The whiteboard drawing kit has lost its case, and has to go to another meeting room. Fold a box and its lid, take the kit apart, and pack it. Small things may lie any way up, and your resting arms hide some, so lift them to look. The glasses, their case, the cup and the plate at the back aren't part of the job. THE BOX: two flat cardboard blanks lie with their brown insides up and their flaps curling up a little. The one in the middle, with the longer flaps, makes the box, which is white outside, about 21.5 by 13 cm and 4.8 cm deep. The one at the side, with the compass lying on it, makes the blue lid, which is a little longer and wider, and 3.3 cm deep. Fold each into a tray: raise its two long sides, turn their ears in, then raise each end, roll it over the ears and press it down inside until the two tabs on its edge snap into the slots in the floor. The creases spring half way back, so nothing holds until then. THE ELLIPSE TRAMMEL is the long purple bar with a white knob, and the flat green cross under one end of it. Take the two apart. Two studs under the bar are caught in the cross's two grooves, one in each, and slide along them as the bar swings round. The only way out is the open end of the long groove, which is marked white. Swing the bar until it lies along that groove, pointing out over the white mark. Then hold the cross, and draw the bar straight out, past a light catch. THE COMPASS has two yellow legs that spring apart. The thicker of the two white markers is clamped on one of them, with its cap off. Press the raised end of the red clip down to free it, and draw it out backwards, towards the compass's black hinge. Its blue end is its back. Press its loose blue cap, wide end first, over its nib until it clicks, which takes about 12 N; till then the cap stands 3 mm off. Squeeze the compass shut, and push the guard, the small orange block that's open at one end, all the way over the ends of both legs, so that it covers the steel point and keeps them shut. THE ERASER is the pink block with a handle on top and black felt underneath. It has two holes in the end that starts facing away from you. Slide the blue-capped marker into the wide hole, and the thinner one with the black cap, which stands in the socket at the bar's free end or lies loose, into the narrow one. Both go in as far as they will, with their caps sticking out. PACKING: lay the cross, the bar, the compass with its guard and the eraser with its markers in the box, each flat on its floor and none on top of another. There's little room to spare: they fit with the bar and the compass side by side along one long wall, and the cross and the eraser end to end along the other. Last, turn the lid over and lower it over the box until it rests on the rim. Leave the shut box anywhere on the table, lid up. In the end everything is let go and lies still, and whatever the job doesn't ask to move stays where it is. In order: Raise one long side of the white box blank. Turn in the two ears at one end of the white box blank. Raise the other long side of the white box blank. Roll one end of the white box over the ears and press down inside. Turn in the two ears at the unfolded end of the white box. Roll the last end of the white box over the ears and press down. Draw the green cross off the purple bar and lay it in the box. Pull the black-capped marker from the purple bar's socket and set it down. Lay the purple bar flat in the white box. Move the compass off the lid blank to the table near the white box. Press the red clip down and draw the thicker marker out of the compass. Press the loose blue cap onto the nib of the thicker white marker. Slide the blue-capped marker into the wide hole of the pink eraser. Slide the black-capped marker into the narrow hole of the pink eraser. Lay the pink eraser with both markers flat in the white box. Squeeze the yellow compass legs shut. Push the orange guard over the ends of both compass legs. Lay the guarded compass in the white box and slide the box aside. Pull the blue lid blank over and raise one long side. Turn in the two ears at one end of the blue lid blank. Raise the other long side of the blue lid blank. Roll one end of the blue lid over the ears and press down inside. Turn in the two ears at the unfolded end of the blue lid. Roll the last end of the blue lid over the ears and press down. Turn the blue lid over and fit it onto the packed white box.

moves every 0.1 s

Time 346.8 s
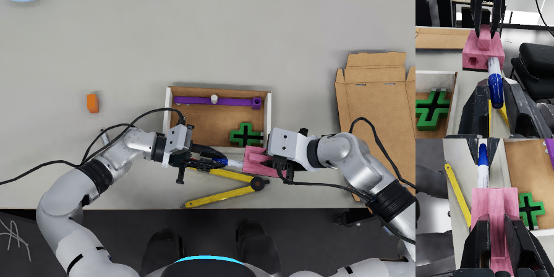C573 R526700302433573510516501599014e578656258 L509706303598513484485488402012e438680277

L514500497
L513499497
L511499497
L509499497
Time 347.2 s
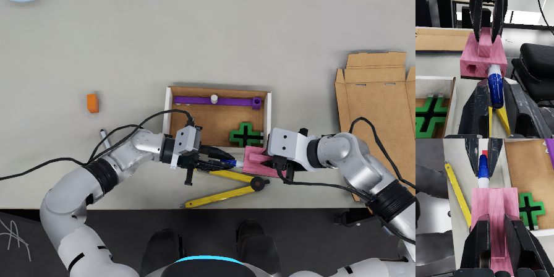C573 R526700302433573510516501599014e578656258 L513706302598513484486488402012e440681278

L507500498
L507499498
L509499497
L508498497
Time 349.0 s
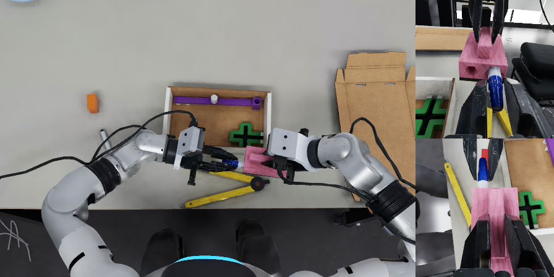C573 R526700302432573510515501599014e578656258 L515706302598514484486488402020e440681278

L502498498500501499511
R503501501
R503501501
R503501501
R503501501
R503501501 L500493500
R503501501 L500487500
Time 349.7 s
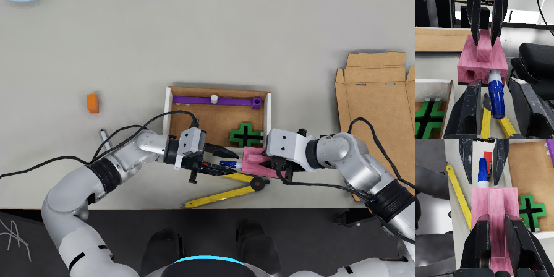C573 R526700301432573510515501599014e578656258 L515705301598514483485488402026e440680278

R502501501 L498483501
L497482501
L483484503499497499509
L471486504499495500509
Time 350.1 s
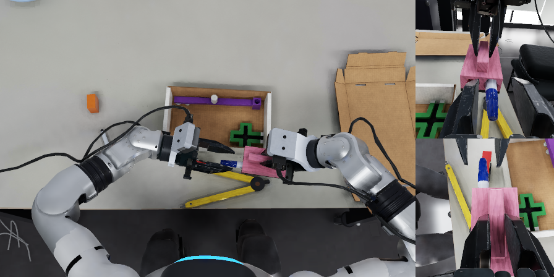C573 R526700302432573510515501599014e578656258 L511700302598514486487488402032e437676277

L473490503499495500500
L480497501498490500500
L482503500497484501500
L481505500497480502500
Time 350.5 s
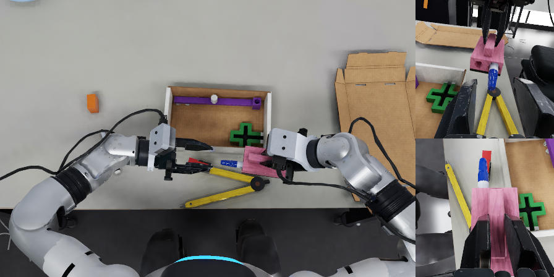C573 R526701302432573510515501599014e578656258 L501700303599517500503485401034e430673270

L483505500497480503500
L484507499497480503500
L483509499497479503500
L483509498497479503500
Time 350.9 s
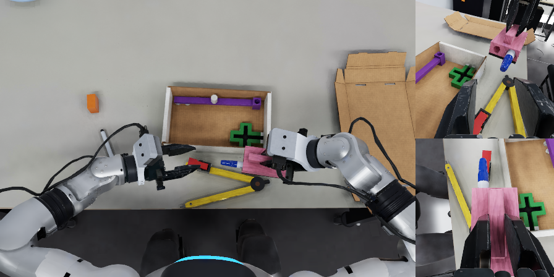C573 R526701302433573510515501599014e578656258 L494702304594522526530483406034e424669262

L482509499497479503500
L482509498497480503500
L482509498497480503500
L482509498497479504500
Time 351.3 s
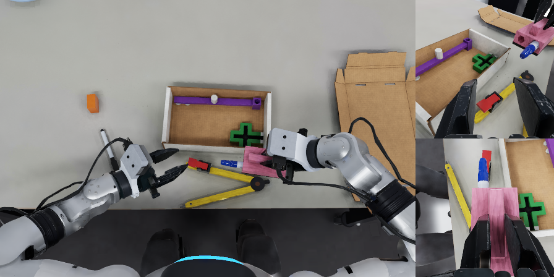C573 R526701302433573510515501599014e578656258 L487705305583528549554482418034e422666255

L481510498497479504500
L481510497496479504500
L480511497496479503500
L480511497496479503500
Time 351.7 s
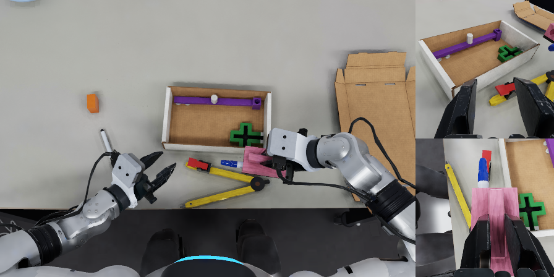C573 R526701302433573510515501599014e578656258 L479708305565534568575483436034e421664251

L480511497496479504500
L479511496497479504500
L479511496496479504500
L479511496496479504500
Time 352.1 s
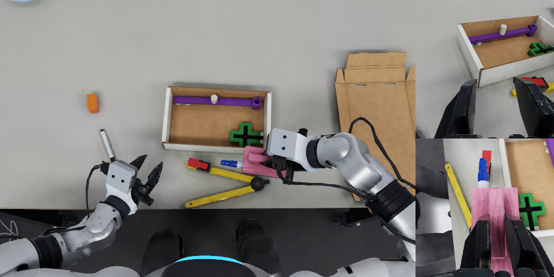C573 R526701302433573510515501599014e578656258 L472711305546538580589486456034e420664250

L480511496496479504500
L480512495496479504500
L479512495496479504500
L479511494496479504500
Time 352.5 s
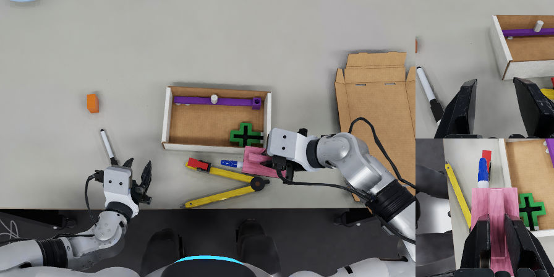C573 R526701302433573510515501599014e578656258 L464714305519543588598490484034e421668251

L479511494496479504500
L479511494496479504500
L479511494496479504500
L486507495497486502500e501514499
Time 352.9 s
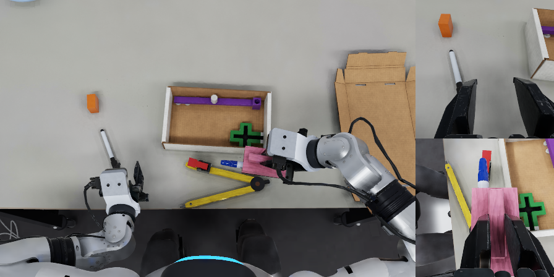C573 R526701302433573510515501599014e578656258 L458717304495547588599494509034e421673253

L487507496498487502500e501513498
L486506497498487503500
L487506498498487503500
L490505496498492503500
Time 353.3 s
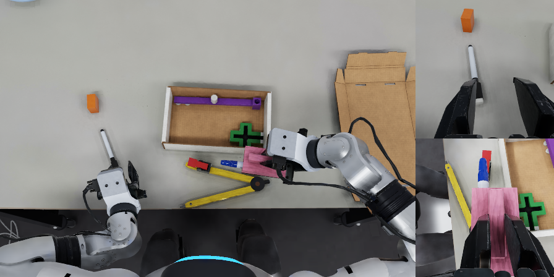C573 R526701302433573510515501599014e578656258 L454718304480548586597497524034e422677254

L492505496498493502500
L492505496498493502500
L491506497498492502500
L491506497497492502500
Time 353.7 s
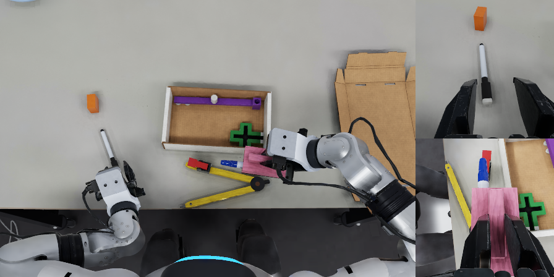C573 R526701302433573510515501599014e578656258 L451719304472548583594499533034e423679255

L491506496497492502500
L494505496498494501500
L497504496499497501500e501507495
L499503497e500505494
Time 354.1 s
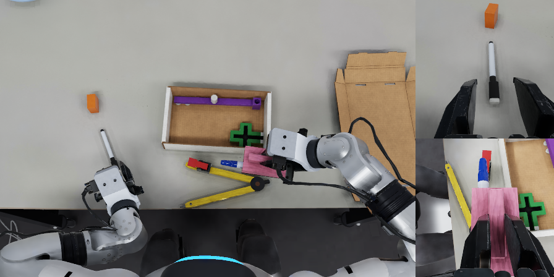C573 R526701302433573510515501599014e578656258 L449720303466549580592501539034e424681255

L500502498
hold
L500502498
L500502497
L500502497
L500502497
L500502497
L500502497
L500503497
L500503497
L500502497
L500502496
L500502496
L500502497
L501502497
L500503497
L500502497
L500502497
L500502496
L500502497
L500502497
L500502496
L500502496
L500512500
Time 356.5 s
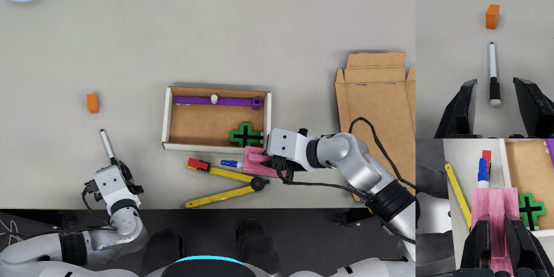C573 R526701302433573510515501599014e578656258 L449720304465549580592501539034e424682254

L499520504499502500500
L498519503
L498518501
L500517500
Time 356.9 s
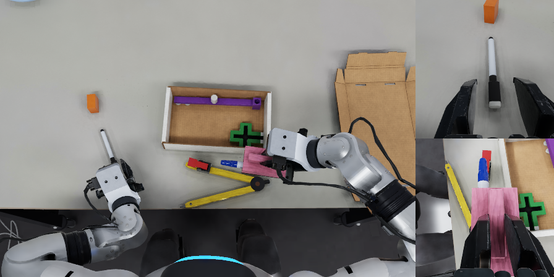C573 R526701302433573510515501599014e578656258 L448726306466549580592501539034e425684255

L499517500
L499511498
L499510497e501507492
L500510496e501508491
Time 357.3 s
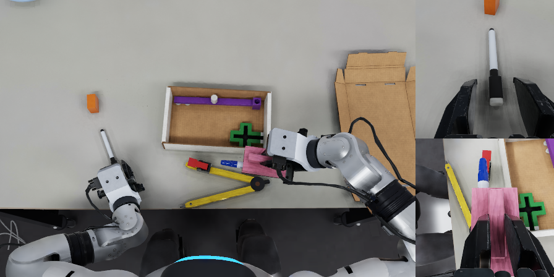C573 R526701302433573510515501599014e578656258 L448730306466550579592501539034e426687254

L500508499
L501506500
L500509498
L500509498
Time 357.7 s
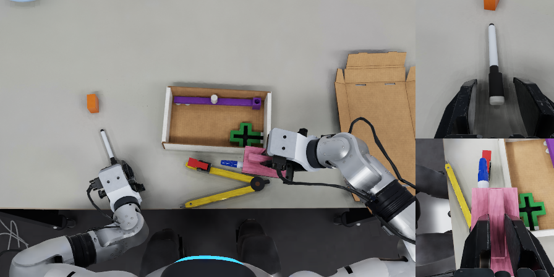C573 R526701302433573510515501599014e578656258 L448732307466549580592501539034e426689253

L500507497500502501466
L501504497500502501466
L501503496499501500481
L501504495499501500488
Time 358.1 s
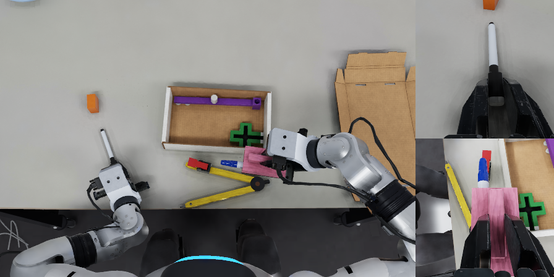C573 R526701302433573510515501599014e578656258 L448732307466549580592501538013e426689253

L501504495499501500488
L501503495499501500488
L501503496
L501503496
L501503495
L501503495
L501503496
L501503496
L501503495
L501503496
L501503496
L501503496
L501503495
L501503495
L501503496
L501503496
L501503496
L501503496
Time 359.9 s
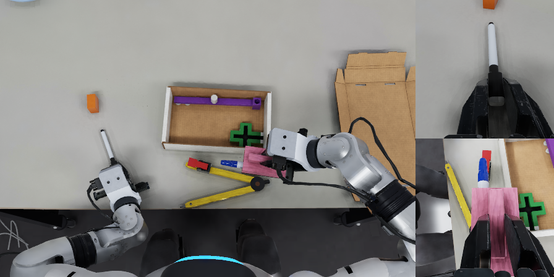C573 R526701302433573510515501599014e578656258 L448732307466549581593501538013e426689253

L501503496
L501503497
L500503497
L500502498
L500502498
L500502498
L500502498
L500502498
L500502498
R501500498500494500490 L500487498
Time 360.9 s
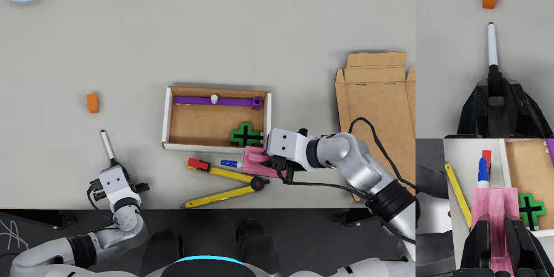C573 R526701302433573509515501599014e578657258 L448732307467549581593502537013e426688252

R503500497500489500490 L500472498
R503500498500489500490 L502469500
R503501497500488499490 L505465502501502498490
R503501496500486499490 L506462501501504499490
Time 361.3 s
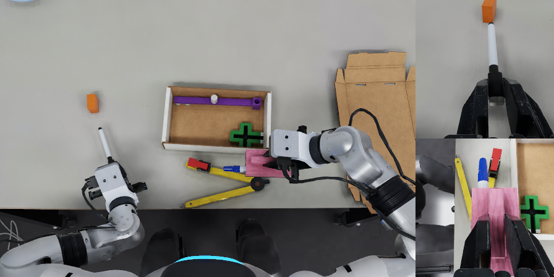C573 R527700301432573500501501600014e577657260 L448722306468550580594503535013e423682253

R503501497500489500490 L505468501501503499490
R504500497500488500490 L511480500501510498490
R504500495500485500490 L515487500501517497490
R502501497500488500490 L518489499501522497490
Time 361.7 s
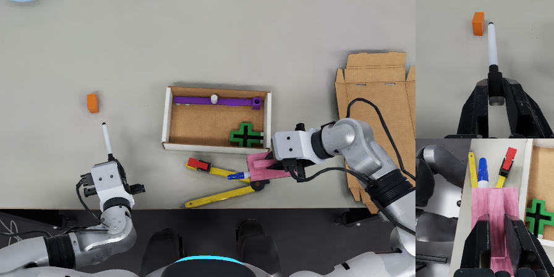C573 R529700299433574489485501599014e576659262 L451715305480551584598502522013e421673251

R501501499500494500490 L522492499501523496490
L522495498500523497490
L521495498500523497490
L520495497500523497490
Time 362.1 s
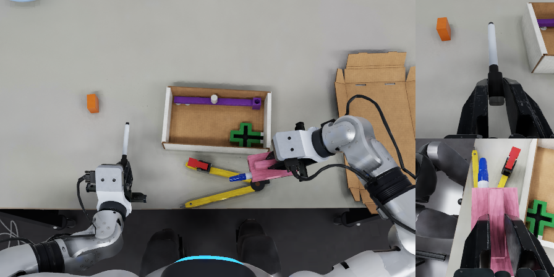C573 R529700299434574487482501598014e576659263 L457714304506552585600499494013e420664248

L520495497500523497490
L520495497500523497490
L518495498500522498490
L517494498501522498490
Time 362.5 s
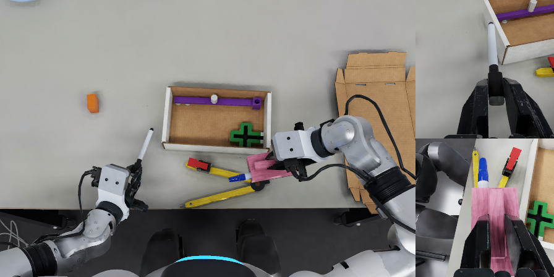C573 R529701299434574487482501598014e576659263 L464713301532553579594495466013e421659246

L517494499501522498490
L517493499502522498490
L517493499502523499490
L516493499502523499490
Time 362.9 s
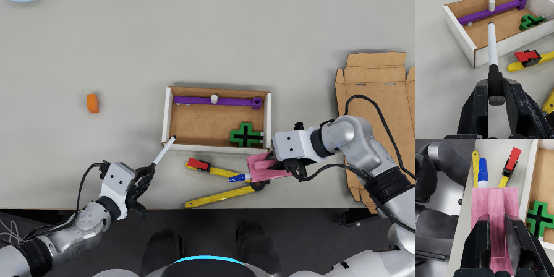C573 R529701299434574487482501598014e576659263 L471712300554552566581491441013e421657245

L515493500502523499490
L515494499501522499490
L515493499501522499490
L515493499502522499490
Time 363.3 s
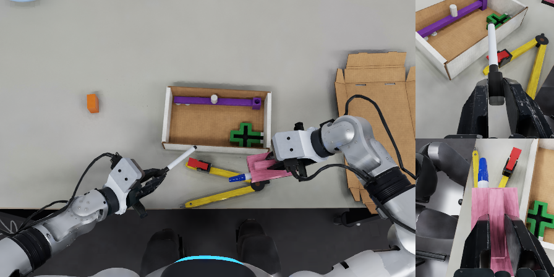C573 R529701299434574487482501598014e576659263 L478710298572551547561488421013e421659247

L515493500502522499490
L515493500502522499490
L514493500502522499490
L513493500502522499490
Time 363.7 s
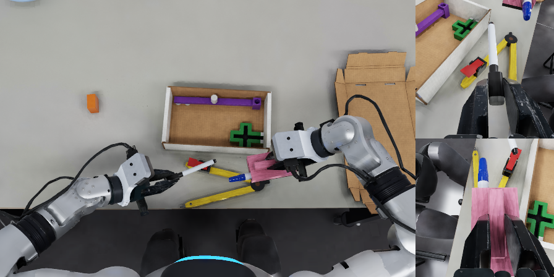C573 R529701299434574487482501598014e576659263 L484709296583549527538485409013e421663251

L512493501502520499490
L507494503503513500490e502514510
R498500500 L506495506503505500490e502511506
R496500499 L506494509504501500490
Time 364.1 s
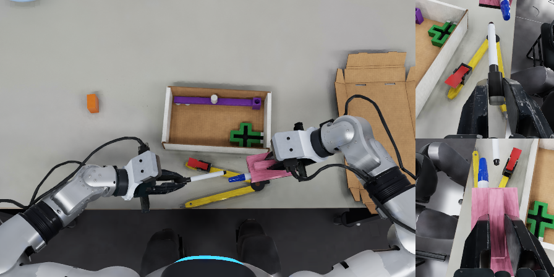C573 R529701299434574487482501598014e576659263 L488709294587548510520484403013e422669255

R496500499 L507492511504500500490
R495499498 L507493510503499500490
R495499499 L508493509503499500490
R495499499 L508493508503499499490
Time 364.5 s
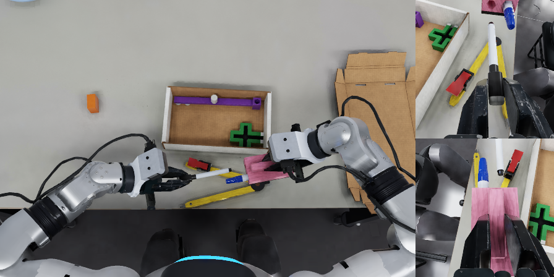C573 R527701299434573486482502598014e576659263 L490709295586549510520485403013e422670257

R496499500 L507493507503499499490
R497498500 L504493507503499499490
R498498500 L502492506503499498490
L501492506503499498490
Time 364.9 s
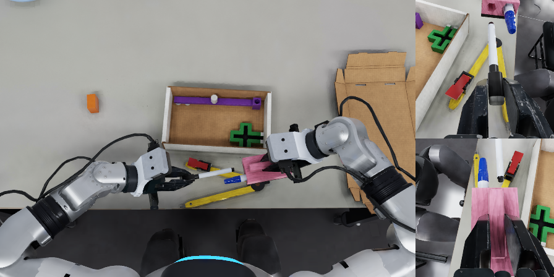C573 R526701298434573486482502598014e576659263 L491709295586549510520485403013e423671258

L502492506503499498490
L501492506503499498490
L501492506503499498490
L501492506503500498490
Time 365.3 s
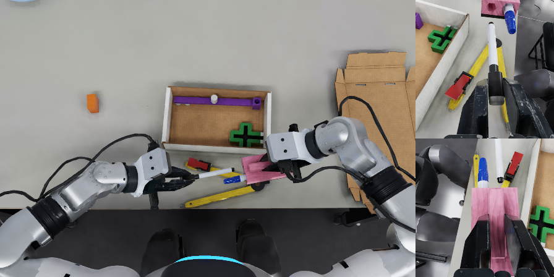C573 R526701298434574486482502598014e576659263 L491709295586549511520485403013e423671258

L501492506503500499490
L501492506503499499490
L501493507503499499490
L501493506503499498490
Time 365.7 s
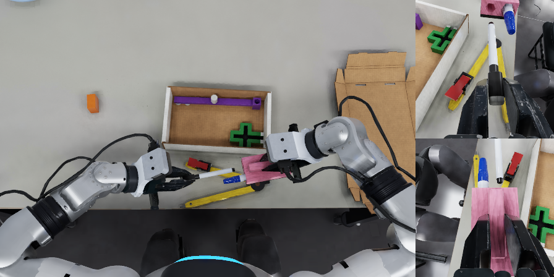C573 R526701299434574486482502598014e576659263 L492709295586549510520485403013e423671258

L501493506503499498490
L500493507503499498490
L500492507503499499490
L500493507503499499490
L501493506503499499490
L501493506503499499490
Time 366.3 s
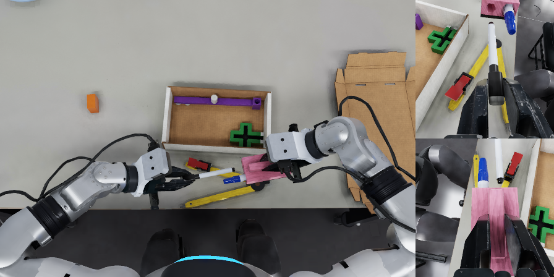C573 R526701299434574486482502598014e576659263 L492709295587549511520485403013e423671258

L501493506503499499490
L500493506503499499490
L500492506503499499490
L500492506503500499490
L501493506503500498490
L501493507503499498490
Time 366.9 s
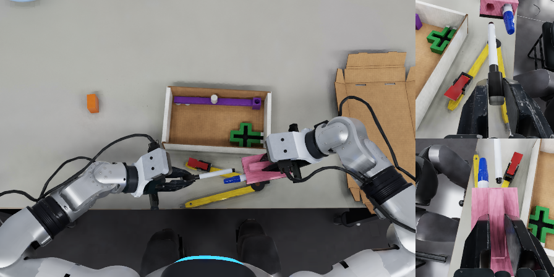C573 R526701299434574486482502598014e576659263 L492709295587549510520485403013e423671258

L500493507503499499490
L500493507503499499490
L500493507503499499490
L502490506502499498490
L504487505501499497490
L507487506502499497490
L509489507503499498490
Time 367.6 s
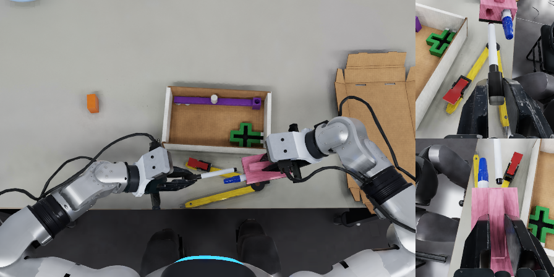C573 R526701299434574486482502598014e576659263 L493708295587548510520484403013e423671259

L507491507503499498490
L504492506503499499490
L502492506503499499490
L502492506503500498490
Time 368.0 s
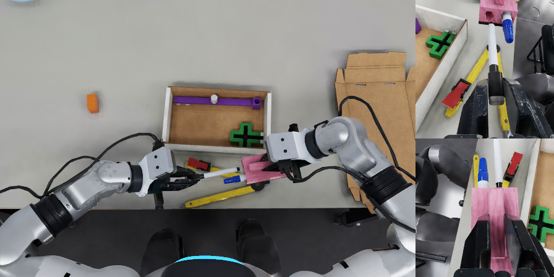C573 R526701299434574486482502598014e576659263 L494708295587549510520484403013e423671259

L501492506502500498490
L501492507503499498490
L501492507503499498490
L501492507503499498490
L501492506503499498490
L501492506503499498490
L501492506503499498490
L501492506503499498490
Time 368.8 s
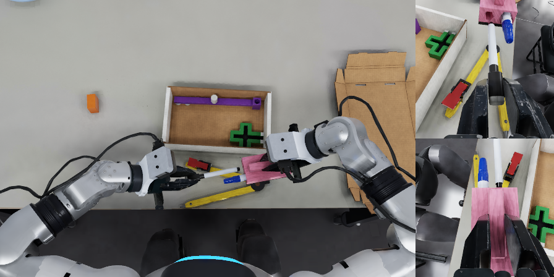C573 R526701299434574486482502598014e576659263 L494708295587548510520484403013e423671259

L501492506503499499490
L501493505
L501494505
L500495504
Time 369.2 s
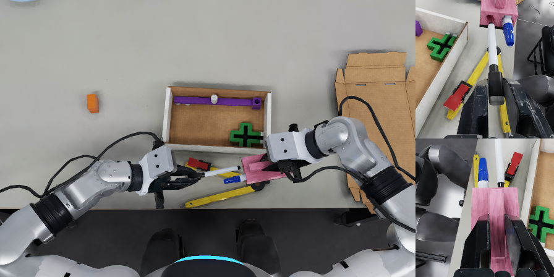C573 R526701299434574486482502598014e576659263 L494707296587548511520485403013e423671260

L500495504
L500495504
L500495504
L500495504
L500496504
L500497503
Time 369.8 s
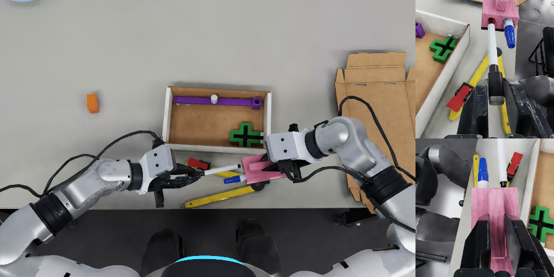C573 R526701299434574486482502598014e576659263 L494707296587547511521486403013e423671260

L500498502
L501498501
L501498501
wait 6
L501502499
L501503497
L503503498
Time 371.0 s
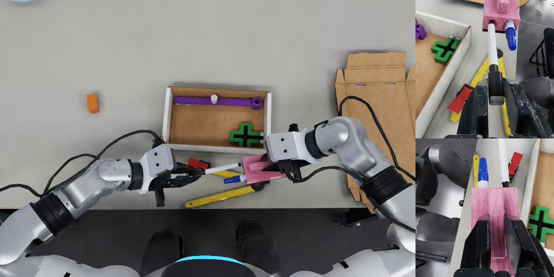C573 R526701299434574486482502598014e576659263 L495706296588547512521486403013e423671260

L506502499
L507502500
L507503500
L507501499
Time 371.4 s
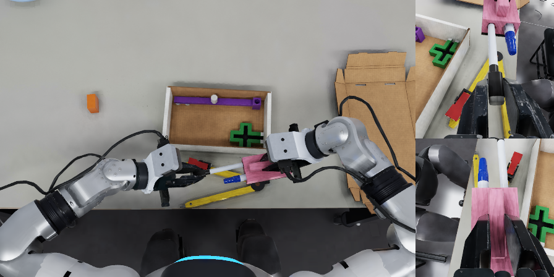C573 R526700299434574487482502598014e576659263 L497706297587547512521486403013e424672261

L507501500
L505501499
L503501499
hold
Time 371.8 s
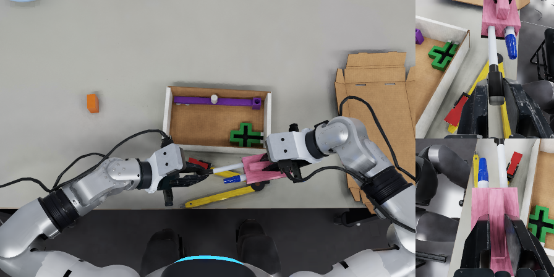C573 R526700299434574487482501598014e576659263 L499706297587547512521487403013e425673263

L501501498
L501501498
L501501498
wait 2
L510501501
L520500504
L525501505
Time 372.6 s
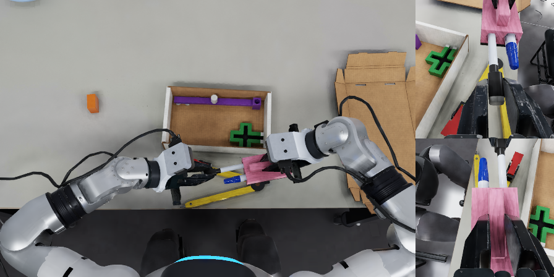C573 R526700298434574486481502598014e576659263 L503706298587547512520487403013e427675266

L524501505
L515501503
L513501502
L514500502
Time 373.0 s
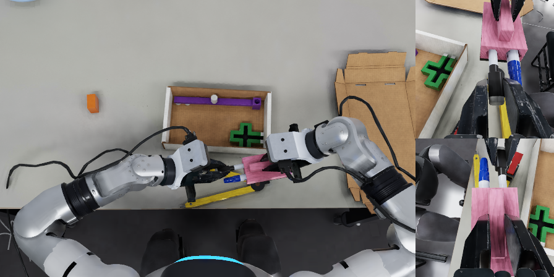C573 R527701299434574486482502598014e576659263 L509707299587548512521487403013e431677270

L516501503
R497499500 L514499502
R494498499 L514497501
R493497499501498503490 L511496500
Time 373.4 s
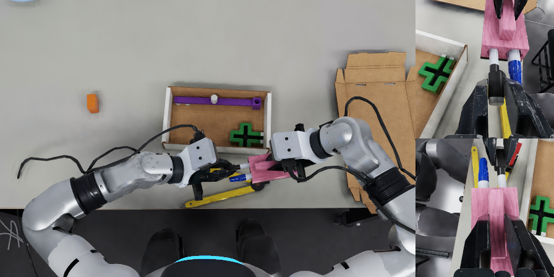C573 R529702299436576488485503599014e576659262 L512708300586550512522486403013e433678273

R491496498501498504490 L512495500
R490496498501497504490 L513494500501501497490
R489496498501497504490 L513494500501501497490
R487495497501496504490 L511493500501501496490
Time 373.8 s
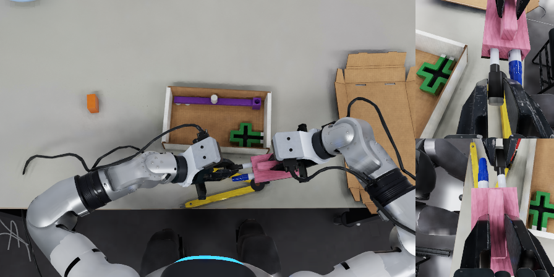C573 R531702299437577489487503599014e576659262 L513709300585551512522486404014e435679274

R486494497501496505490 L510492499501502496490
R486494497501495505490 L507492498502502496490
R486494497501495505490 L504492497502502496490
R486494497501495505490 L505491497502502496490
